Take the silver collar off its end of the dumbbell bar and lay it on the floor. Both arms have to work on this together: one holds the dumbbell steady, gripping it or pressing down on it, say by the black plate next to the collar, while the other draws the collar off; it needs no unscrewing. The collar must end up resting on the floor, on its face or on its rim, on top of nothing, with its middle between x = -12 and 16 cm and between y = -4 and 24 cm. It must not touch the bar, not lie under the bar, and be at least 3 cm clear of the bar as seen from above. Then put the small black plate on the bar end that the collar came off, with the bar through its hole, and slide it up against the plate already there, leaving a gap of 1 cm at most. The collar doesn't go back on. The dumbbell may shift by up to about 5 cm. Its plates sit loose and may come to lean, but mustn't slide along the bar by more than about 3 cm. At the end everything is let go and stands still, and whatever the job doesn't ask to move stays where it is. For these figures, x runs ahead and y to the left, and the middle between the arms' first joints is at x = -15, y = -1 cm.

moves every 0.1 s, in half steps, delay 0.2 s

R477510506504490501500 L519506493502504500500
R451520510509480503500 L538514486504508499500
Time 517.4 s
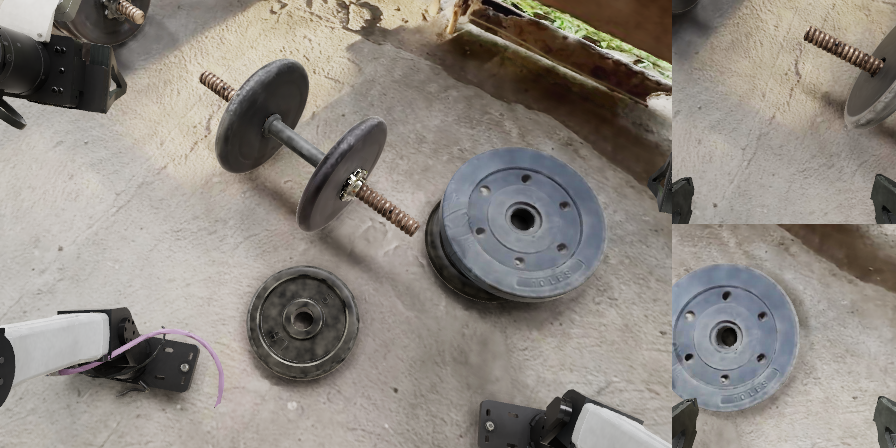C568 R604621305509589545598500481089 L431619339510587548598498482090

R428526516513472504500 L557518477508512497495
R416520522521466505500 L561512476513512496495
R429510526523472506500 L550502482515508495500
R428510528523472506500 L549502488515506495500
R424510533524470508500 L553506489513506496500
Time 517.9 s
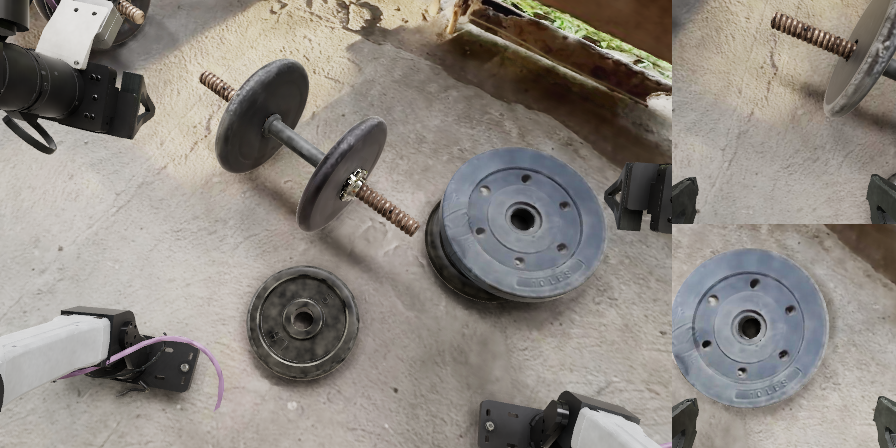C568 R594628305501589546600501495089 L440624334516587546596497473085

R426512530524470508500 L551510490512506496500
R424512531524470510500 L551508488513506496494
R420510533526470510500 L553508487515504495494
R422506531524472510500 L551506490515504493500
R420506531526470510500 L551504490515504493500
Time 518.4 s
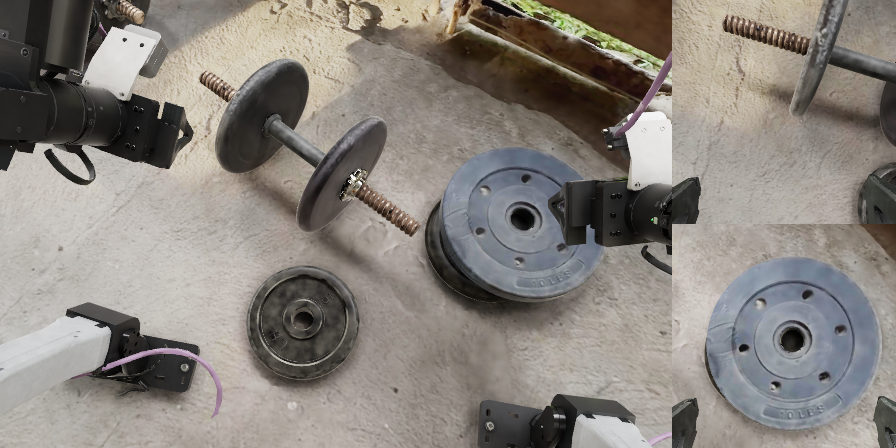C568 R580634308488584552599504515089 L452628329522585548593497463081

R418506534526470512500 L554504493515504493500
R422506531524472512500 L550504494515504493500
R420504531524470512500 L553506491515504493494
R416504532526470512500 L553506491515504492494
R420504529524470512500 L549502492515502492500
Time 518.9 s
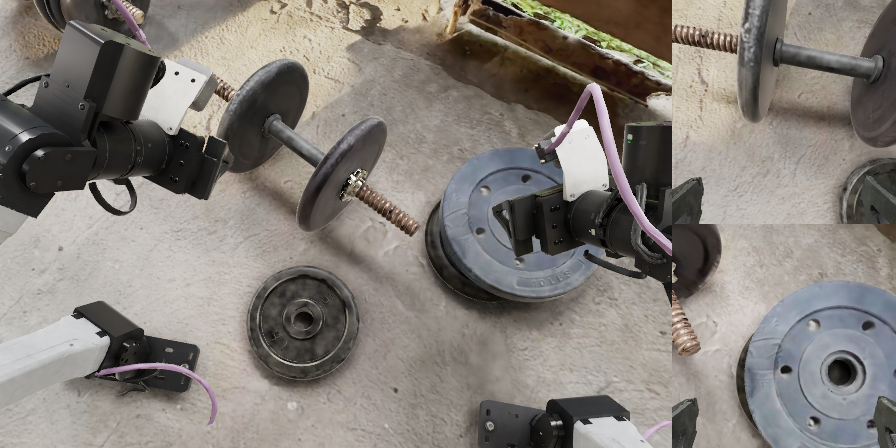C568 R565641311474579555593505536089 L464632324528583549588497453078

R416506532524468512500 L554502493515504492500
R414508534524468512500 L556502493517504491500
R418508532524468510500 L554502493515504492500
R414508530524466512500 L556504493515502492494
R416504530526466512500 L554504495515502490494
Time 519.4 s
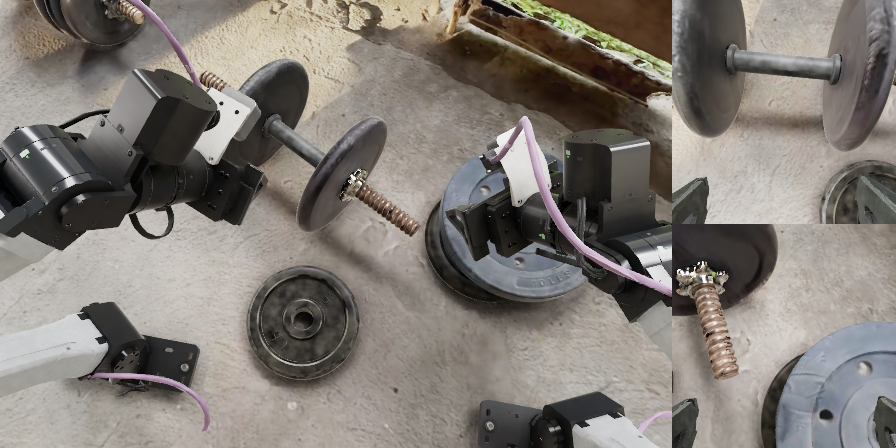C568 R550647314461573555585506553089 L476636319534580550584498445074

R417502528524468512500 L554508495513502492500
R439494522520476511500 L537504504511498492500
R447488521520478511500 L532498507511498492500
R452490518518480509500 L529496505511498492500
R452496514515480508500 L529498503509500494500
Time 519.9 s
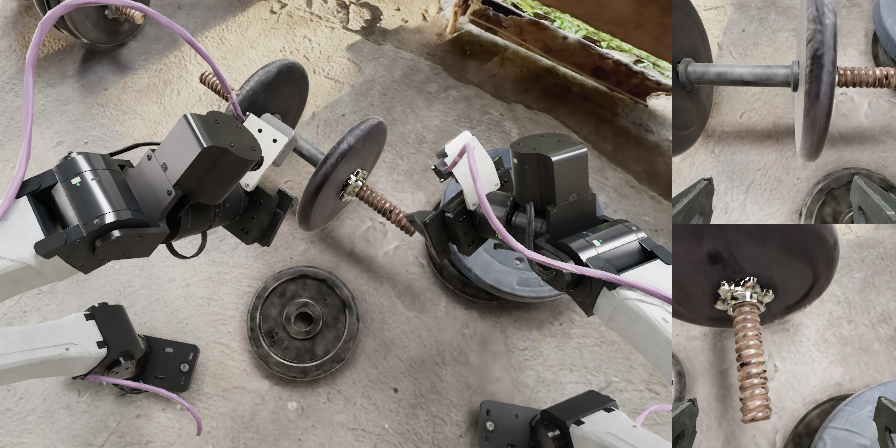C568 R537651318448567554574503567089 L486639315540576551580499440069

R457498511513482508500 L527500502507500495500
R463496508513484508500 L521500505508498497500
R467494507511486506500 L517500505506498497500
R469494507511486506500 L515500506506498497500
R469494507509486507500 L515500506506498497500
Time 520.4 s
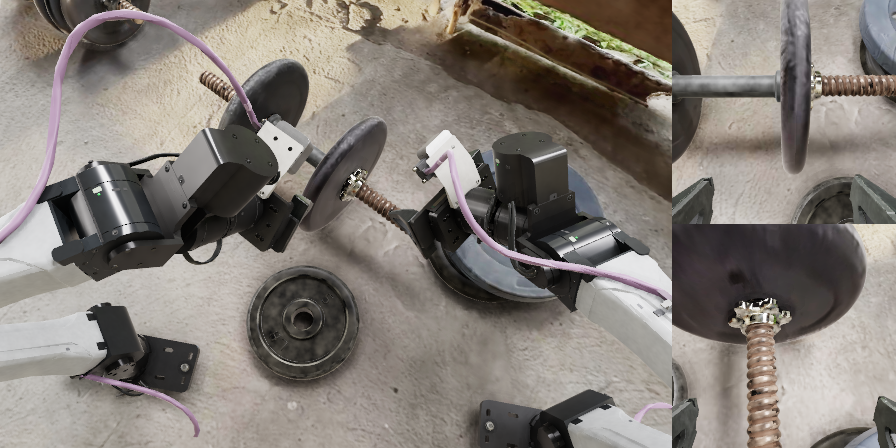C568 R532653320443563552568501573089 L490640314542574552578499437069

R471494507509486507500 L514500502505498495500
R472494504507488507500 L514500502505498495500
R478492502507490505500 L509498505506498497500
R482492501507492505500 L505496507506496497500
R486492500505494505500 L504494510504496497500
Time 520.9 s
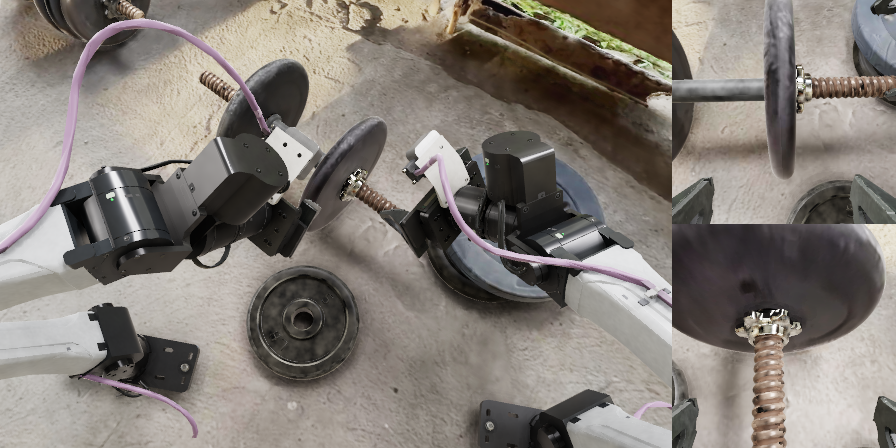C568 R529654321440562551565500576089 L492641313544573552577499436069

R486492500505494505500 L503496508
R488494500505494503500 L503496508
R488494500505494503500 L503496508
R488494500503494504500 L503496508
R488494500503494504500 L503494508
R488494500503494504500 L503494508
R488494500503494504500 L503494508
R488494500503494504500 L503494508
R488494500503494504500 L503494506
R490492500505496503500 L503494506
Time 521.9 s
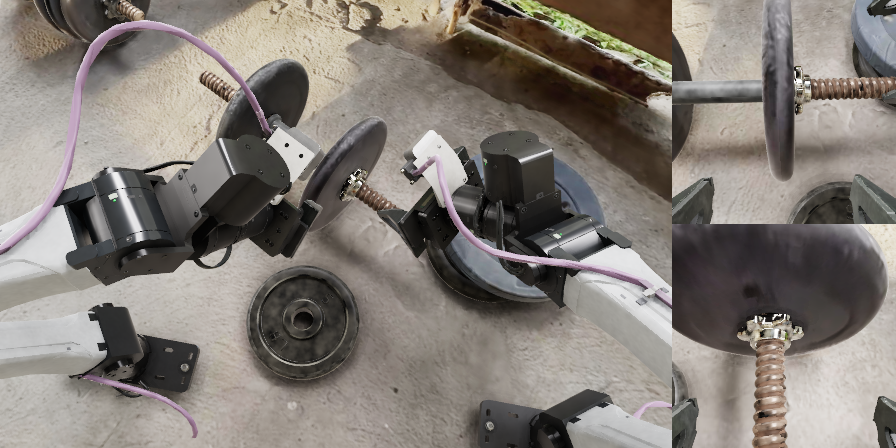C568 R528654321440561551565500576089 L493641313544573552577500436069

R492492501505496503500 L501496506
R494492501 L501496504
R498496500 L501496504
L501498504
L501498504
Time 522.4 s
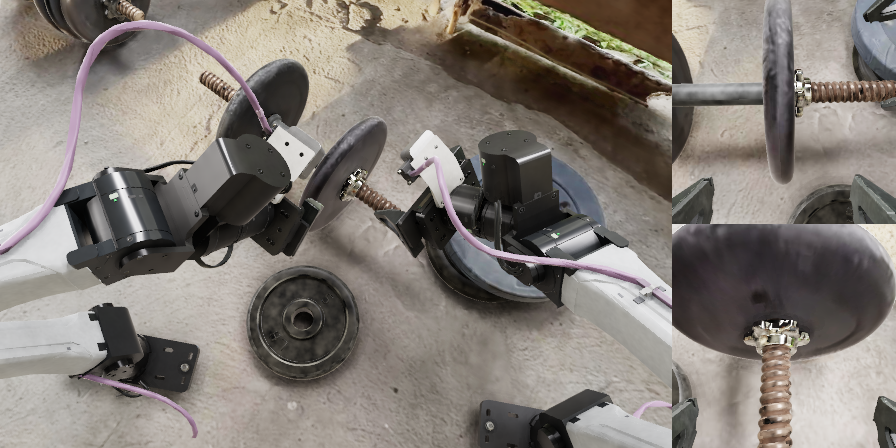C568 R527653321438560550563500578089 L493641314544573553577499437069

L501498504
L501498504
L501498504
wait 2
L499498504
L499496504
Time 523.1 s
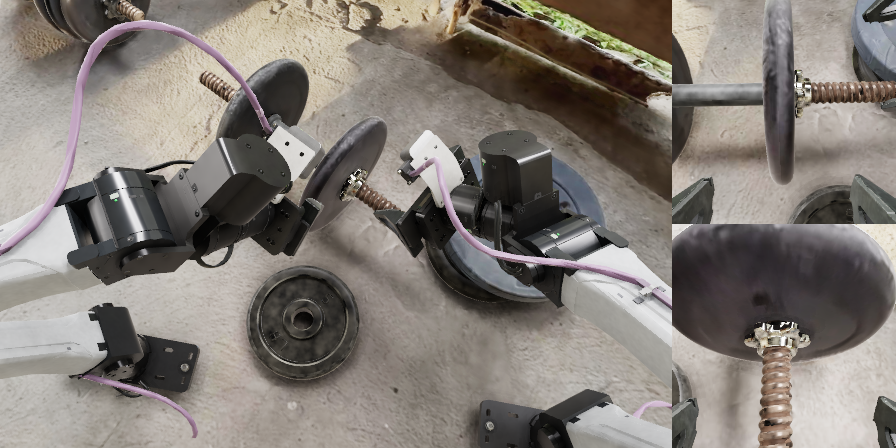C568 R527653321437559551563500578089 L493641314544572553577499437069

L500498502
R487510508 L507510507
R474520514 L514520514
R459538523 L522536523502496500495
R454546530 L527542526502498500495
R468530527500506500500 L520526523
R473518533502508502500 L518518525503498495495
R474510537505510503500 L520514523503498495495
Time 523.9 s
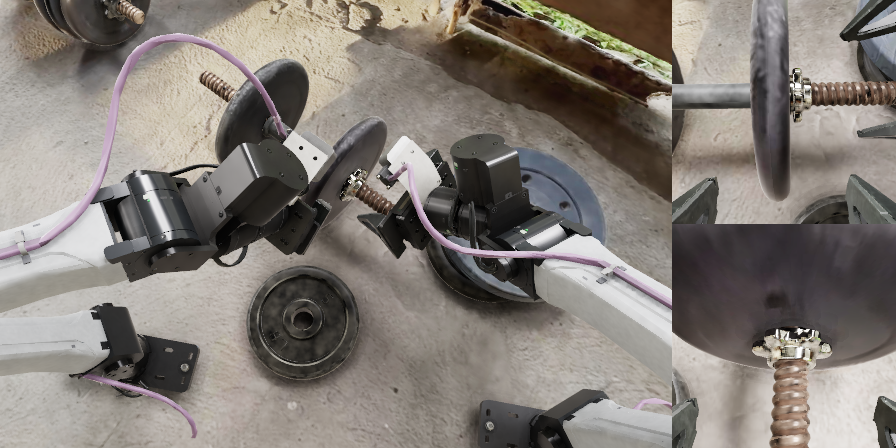C568 R520661322436561547559501580089 L496648316542574553578500437064

R472512537505508503500 L518520523
R477504532505508503500 L513518516
R481494533507508503493 L510512515
R481488533507508503493 L510508513
R481492533505508503500 L510510513
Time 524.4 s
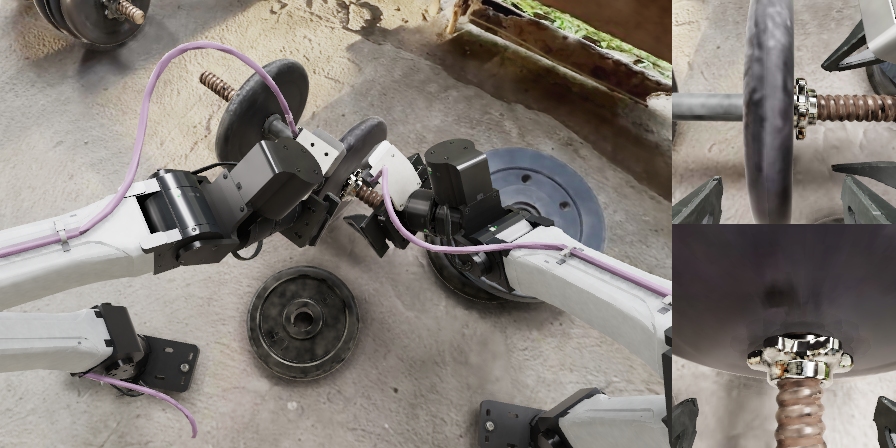C568 R516666324436561547560501580088 L499651320542573554579500439060

R482498529502506502500 L508514511
R484500527502506502500 L506514509
R484498527502506502500 L508514509
R484498527502506502500 L508514509
R488494524502506502500 L507510505
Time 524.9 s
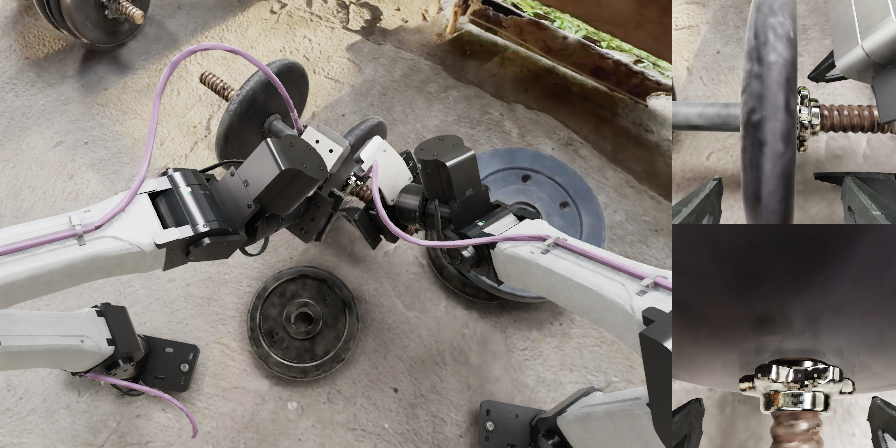C568 R513667327436560548560500580083 L500652322542572555580500440060

R491492522502506502500 L504508501
R495490517502506502500 L502504500
R495490517502506502500 L502504500
R497492517502506502500 L500506498
R497492517502506502500 L500506498
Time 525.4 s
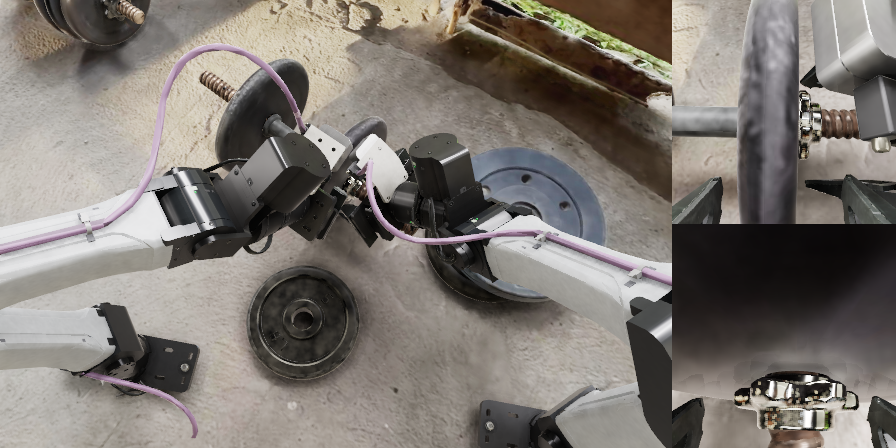C568 R512668328436560548560500580083 L501653323542572555580500440060

R496492515502506500500 L500506498
R496494515502506500500 L500504500
R496494515500506500500 L502504500
R496494515500506500500 L500504500
R496494515500506500500
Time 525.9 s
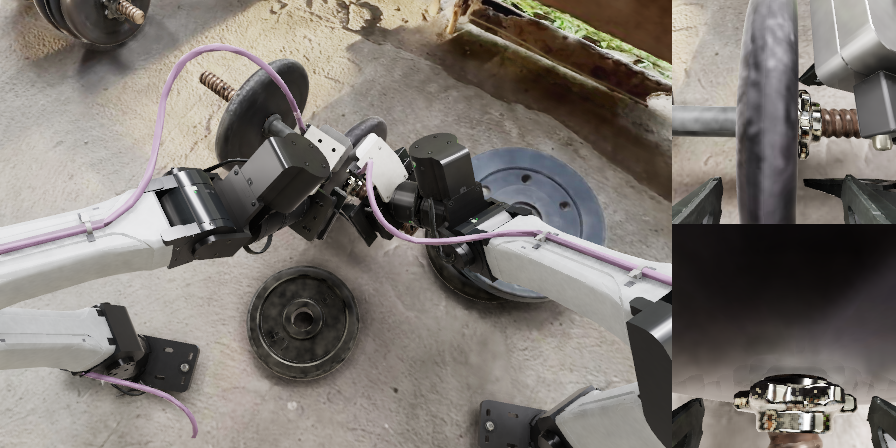C568 R512668329436559549560500580083 L501653323542572555579500439060

R496494515500506500500
R498496514500506500500
R498496512500506500500
R498498511
R499498508
R499498508
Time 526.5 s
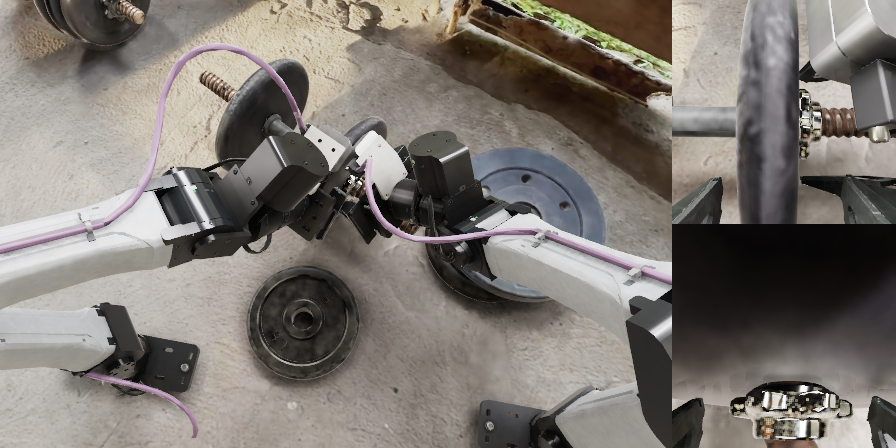C568 R512667329436559549561500579083 L501653323543572555579500439060

R499498508
R499498508
R499498508
R499500506
hold
hold
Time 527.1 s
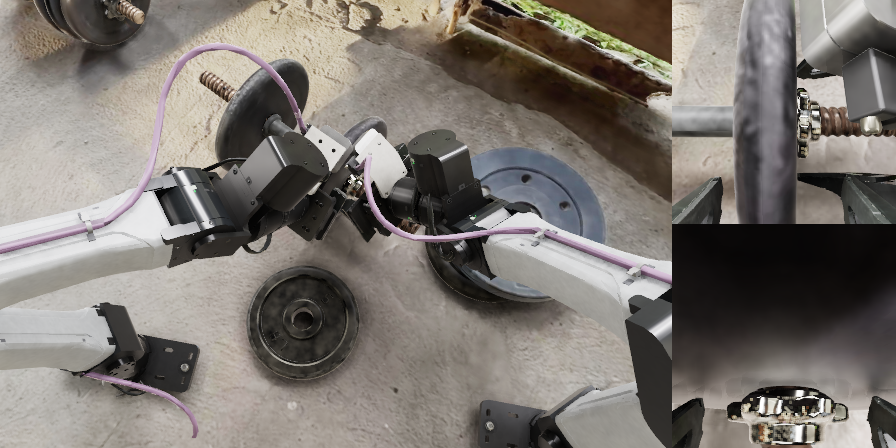C568 R512667330437559550562499579083 L501654323543572554579500438060

hold
R500502500500500500494 L500500500500500500494
R500502500500500500494 L500500500500500500494
R500500500500500500488 L500500500500500500488
R500500500500500500488 L500500500500500500488
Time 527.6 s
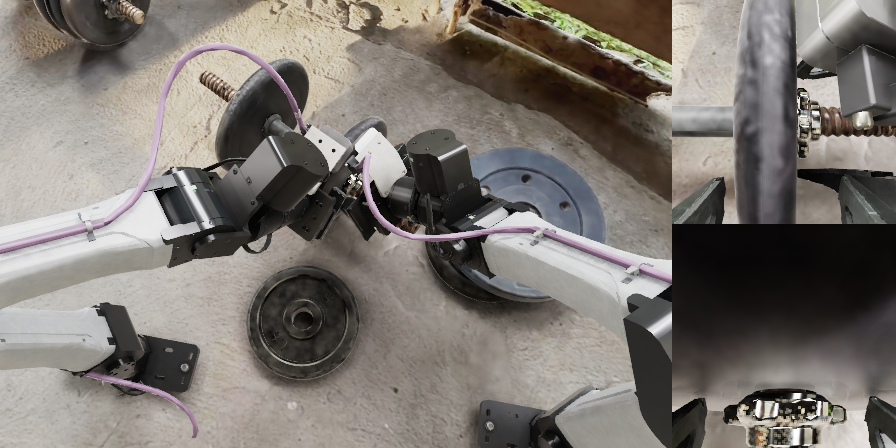C568 R512667330437559551562500578079 L501654323543572554579500438056

R500500500500500500488 L500500500500500500488
R500500500500500500488 L500500500500500500488
R500500500500500500488 L500500500500500500488
R500500500500500500488 L500500500500500500488
R500500500500500500488 L502500498500500500488
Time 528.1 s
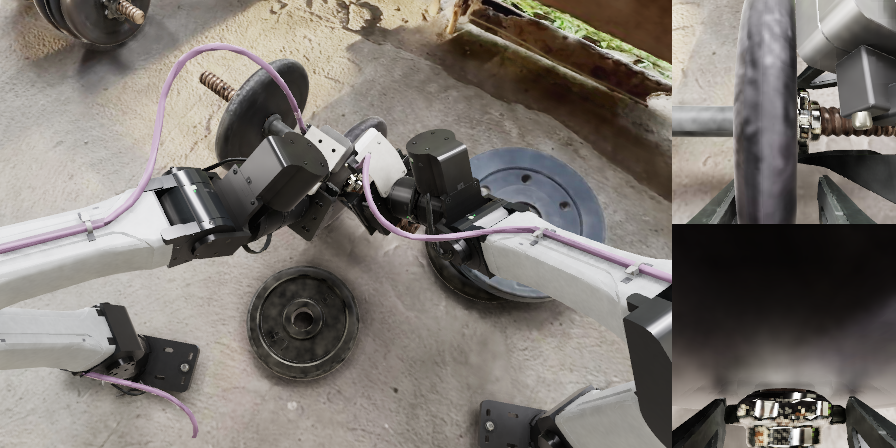C568 R512667330437559551562500578059 L501654323543572554579500438034

R500500500500500500494 L503500495500502498488
R500500500500500500494 L505498495500502498488
R500500500500500500494 L504498497500502498494
R500500500500500500504 L505500495500502498494
L505498495500502498494
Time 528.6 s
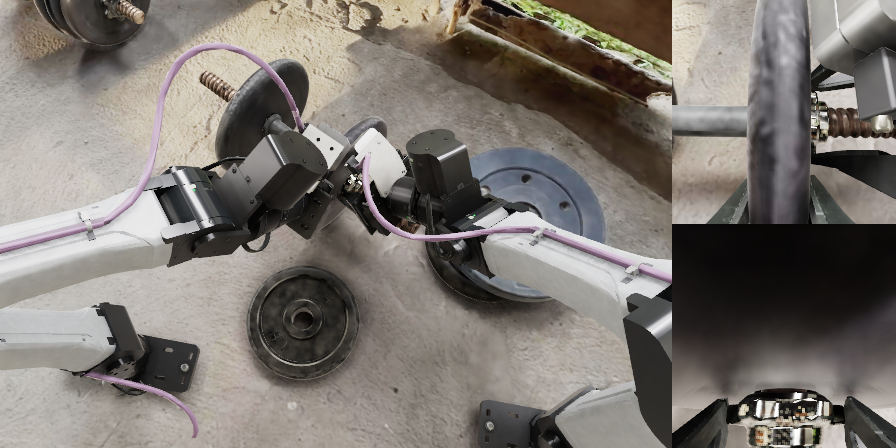C568 R512667330437559550562500578057 L500654324542572555579501439023

L505500495500502498504
L504498497
L504498497
L505498495
L505500495
L505500495
L505498495
L505500495
L505500495
L504498497
L504498497
L504500497
L505500495
L505498495
L505498495
L505498495
L505498495
L505498495
L504498497
L504500497
L503500495
L505498495
L505498495
L505500495
R509500492 L505498495
R520500485 L504500497
R539500467 L504500497
R557500452 L505498495
R574500433 L505498495
R590502420493498497500
R571502436 L500498500497496496500
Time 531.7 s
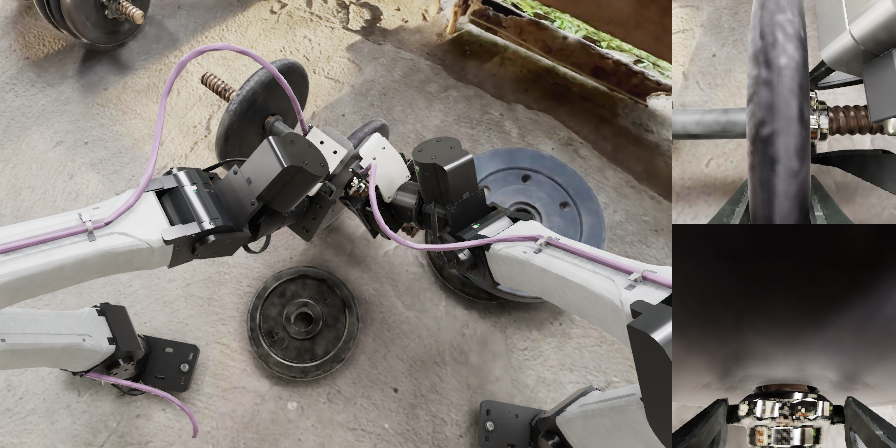C568 R516667327437557552563499577057 L501654323543572554577502436023

R560500444 L500500498497496496500
R560498444502494500500 L500500498497496496500
R556498446 L500500498497496496500
R557498438502494500500 L500500498497496496500
R554496434502494500500 L500500498497496496500
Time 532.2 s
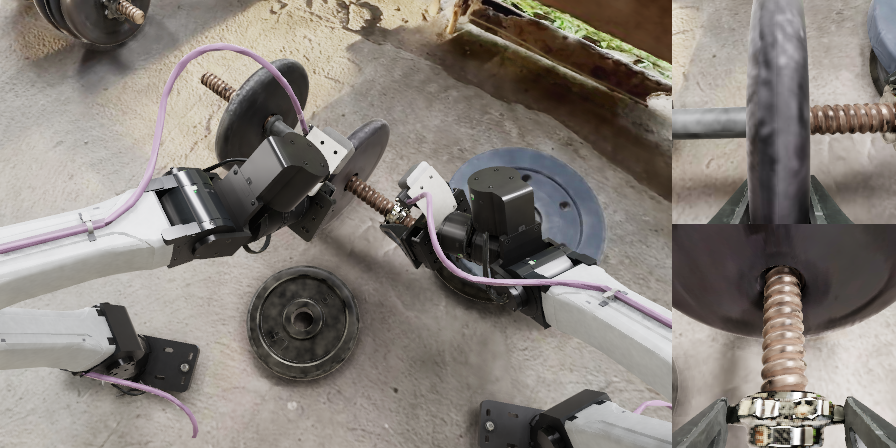C568 R529667317438559551564501577057 L501654323543572555577502436023

R541496443502494500500 L500500498497496496500
R514494435502492500500 L500500500497496496500
R488492425502488502500 L500500498497496496500
R463490421502488502500 L500500498497496496500
R444488430502490500500
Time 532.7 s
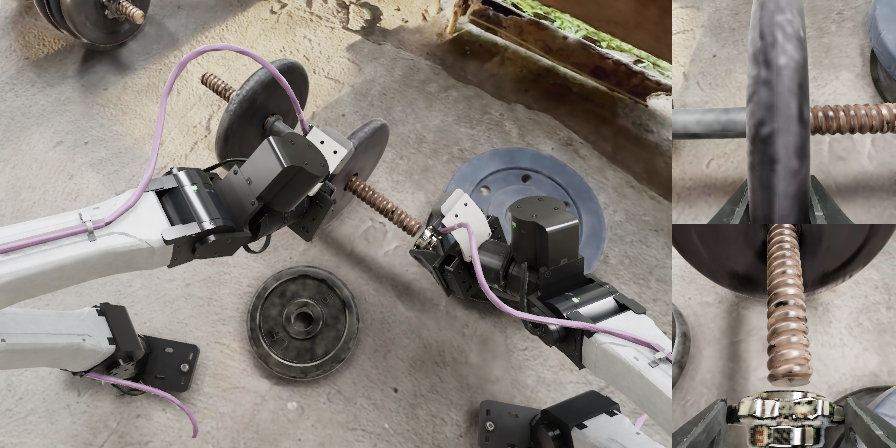C568 R538667306439560552565500576057 L501654323543572555577502437023

R441492447500496500500
R441494461498500498500 L500500498497498496524
R439488473500502500500 L500500498497498496524
R432480479502502500500 L502498500500500498515
R425468486504502501500 L502488498502502500514
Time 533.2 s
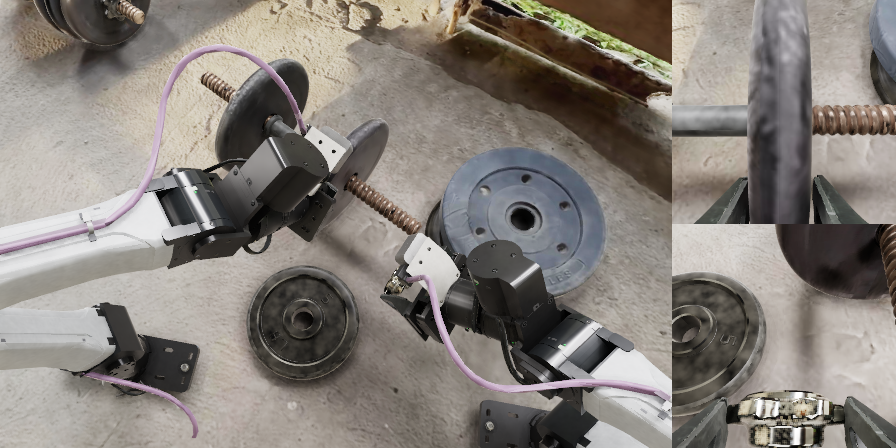C568 R525667291435563543555500583057 L501654323543572554579500438038

R419458489507502505500 L499484496504504501514
R417458489507502507500 L497482494505506503508
R415466498505502507500 L488468490503506504500
R410468507505500507500 L479456481503506506500
R415466516508502509500 L476448480503508506500
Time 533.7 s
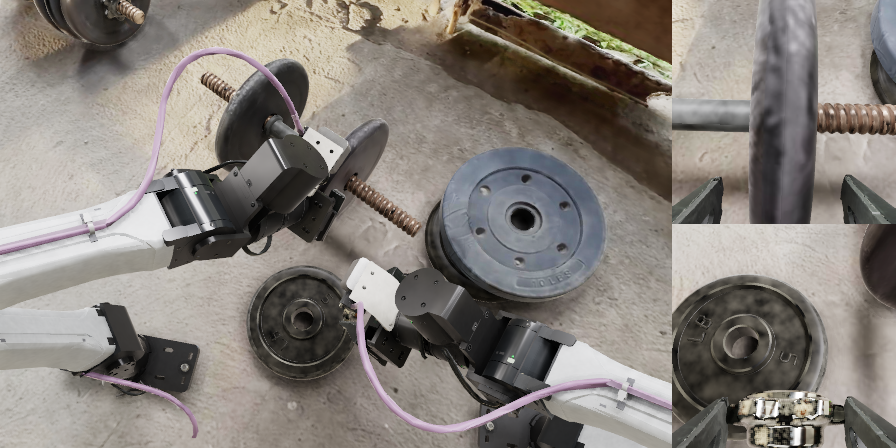C568 R510668283437569536549500587057 L501655322543573554580498440059

R412466531508502513500 L477434483499512506508
R412470543508502515500 L474430488496516511508
R413476551509502517500 L474434488494518515500
R414478555511502516500 L469440495491522520511
R415476560511502516500 L467448497488526524511
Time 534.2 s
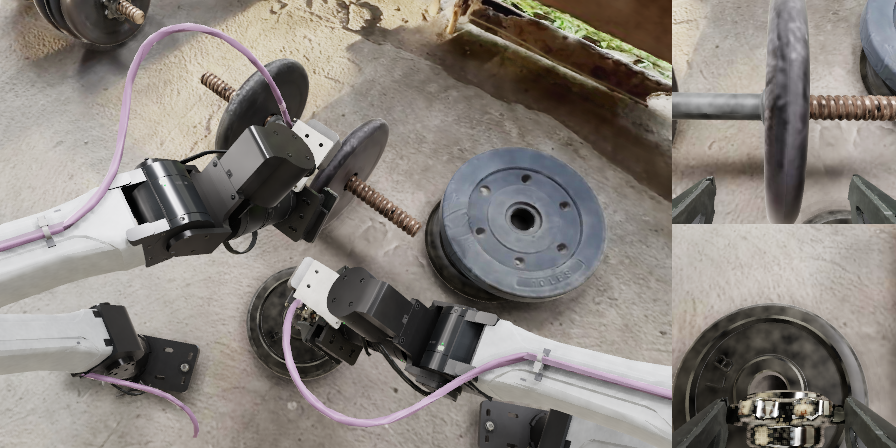C568 R495670284439572533548499588057 L498646320543574551579496438067

R409476565511502516500 L466450503484530527506
R431468552511502518500 L475472496488528524500
R436472553511500516500 L476482492486528525509
R434476555510500515500 L476484488486530525509
R418482566508500515500 L478470500485528523505
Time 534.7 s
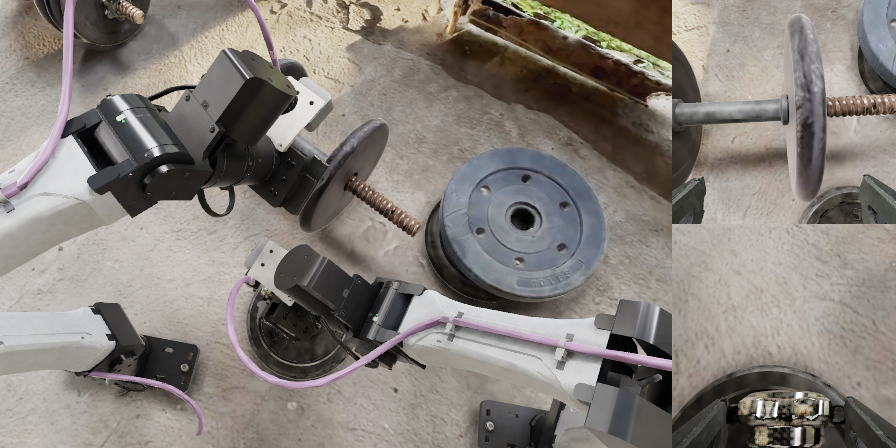C568 R481674292439572534548499588057 L493636322541582541573498432081

R416490566508498515500 L480470499489526520500
R423494561510498513500 L481478493491526518500
R437490551510498513500 L484488486492522515500
R450494539508496513500 L486494486494518511500
R461494533508496513500 L490494489497516509500
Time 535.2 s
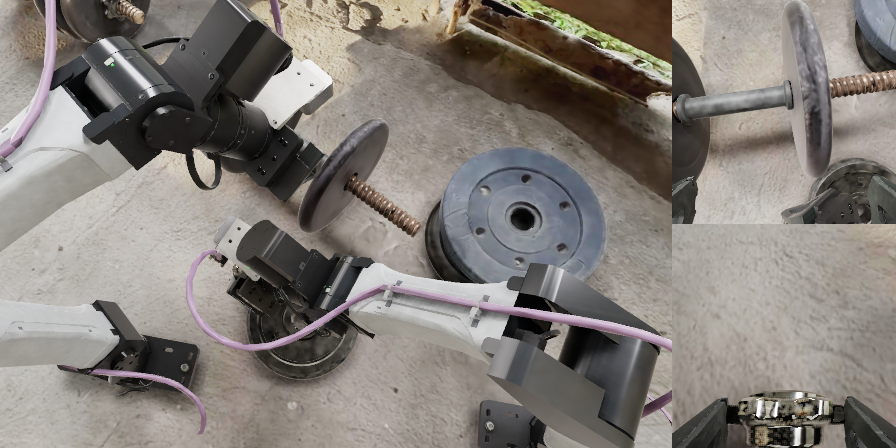C568 R469679301439571535550499587057 L491632324537587532568498427086

R464494530508498513500 L493492493499514506500
R472486525510498513500 L495490495501512506500
R473482523510498515500 L495490497503510504500
R473480523510498515500 L496490499503510504500
R475486522510498513500 L498490498503510504500
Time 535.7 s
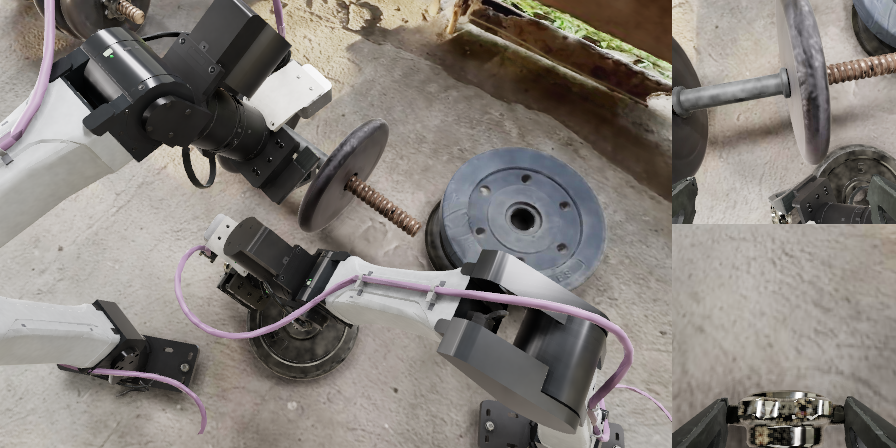C568 R465685304440572535550500587057 L490632323536589529566498425086

R479490520508498511500 L498490498503510504500
R483494517508498509500 L498490498503510504500
R486500516505498507500 L498490498503510504500
R488504514505498505500 L498490498503510504500
R492504513505498505500 L498490498503508504500
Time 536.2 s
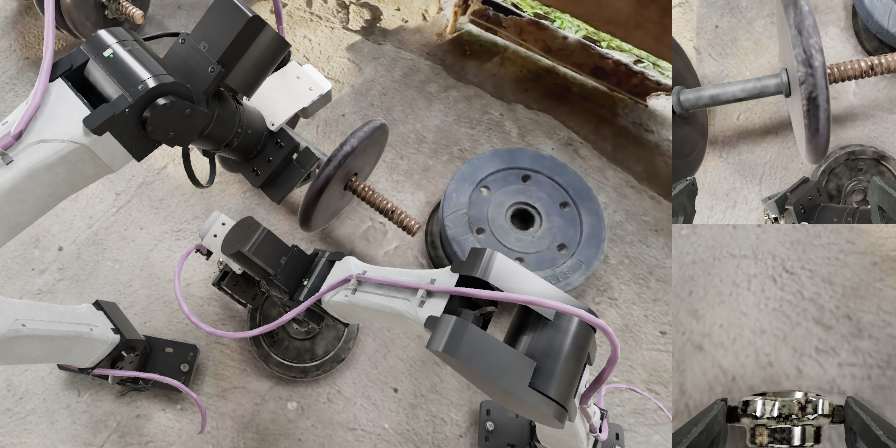C568 R462685306437568536550500587057 L490632323536589529566498425086

R496504511 L498494498500506502500
R497504509
R499506508
R501506508
R501506508
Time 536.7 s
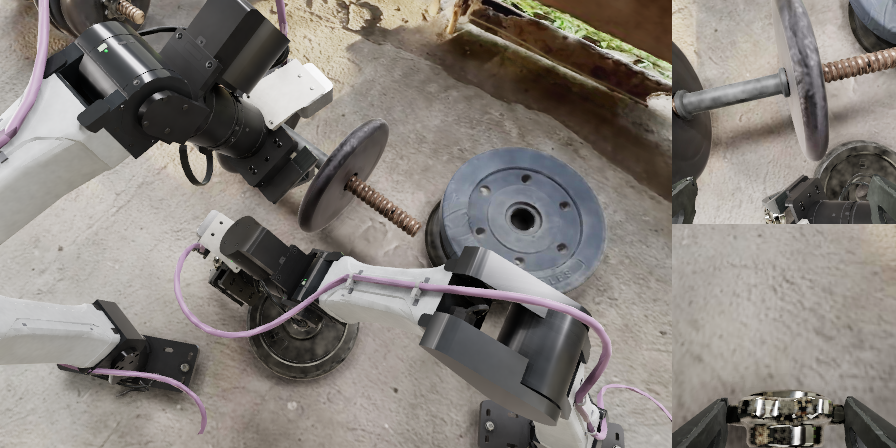C568 R461685306435567537550500587057 L490631323536589528563499422086

R501506508
R501506508
R501506508
R501506508
R501506506
R503506506
R503506506
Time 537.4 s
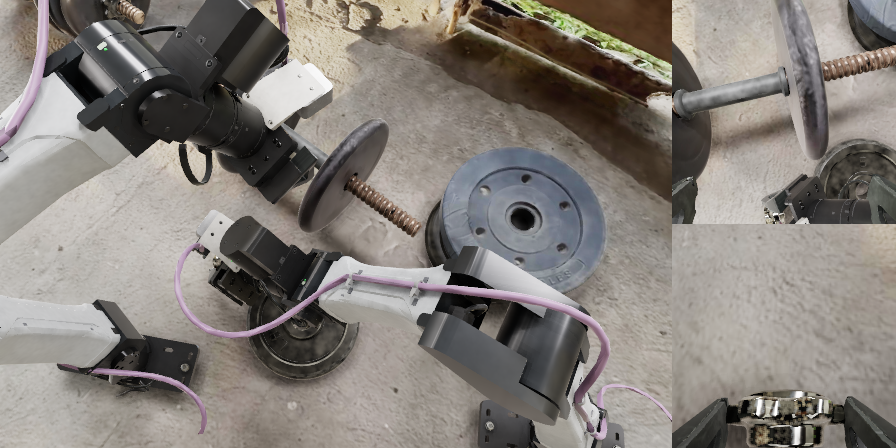C568 R461685307435566537550500587057 L490631323536589528563499422086

R503506506
R503506506502498498514
R503506506502498498505
R503504506
R503500506502498500495
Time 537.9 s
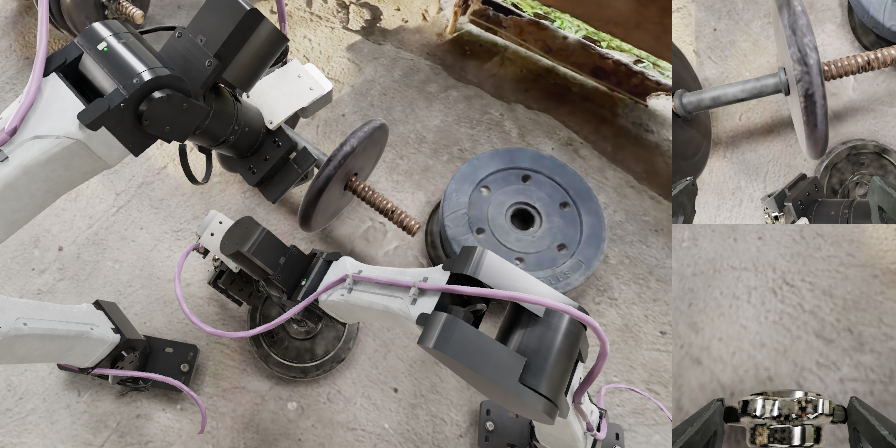C568 R461685307435566537549499587064 L490631323536589528563499422086

R503500506
R503500506
R503498506
R503500506500498500521
R503500506500498500521
R503500504500498500512
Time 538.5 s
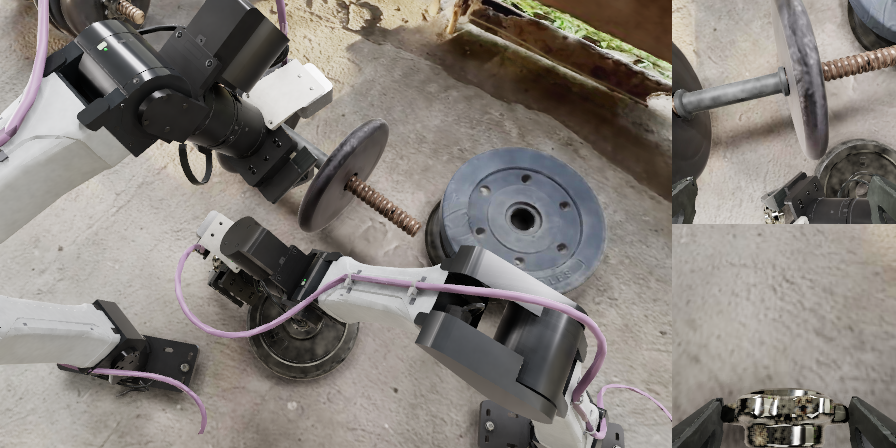C568 R461686307435566537549499587072 L490631323536589528563499422086

R503500504
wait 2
R506490501
R512480498
R526458488500500500500
R541434477498502502500
R557418466491508506500
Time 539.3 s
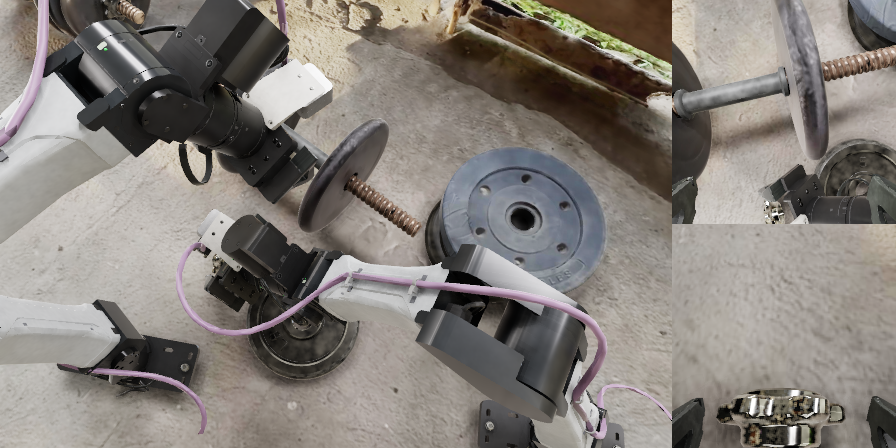C568 R461685307435566537549499587083 L490631323536589528563499422086

R563410461485512510500
R551434467485512510500
R560458460475518510500
R567472453468522513500
R560482458471520509500
